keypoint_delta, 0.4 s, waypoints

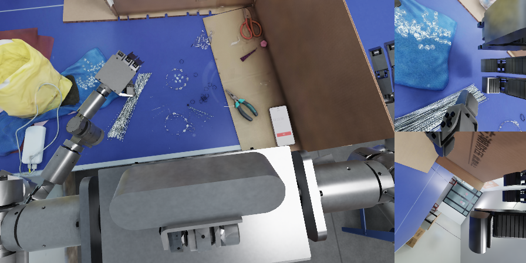R 470 564 259, -12 34 93, 3 94 -34, 104, tips -60 -37 150, -94 -156 147, -68 -175 144, -5 -90 64. L -262 842 370, -8 99 13, 17 -12 98, 21, tips -57 92 118, -57 116 114, -33 140 123, -11 105 32. Camera 910, 0 99 17, 100 0 0

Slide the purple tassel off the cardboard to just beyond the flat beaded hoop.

R500500500500496501500504498t500500500i500500500m500500500 L413448447484496508492499498t500500500i500499500m500499500r500500500
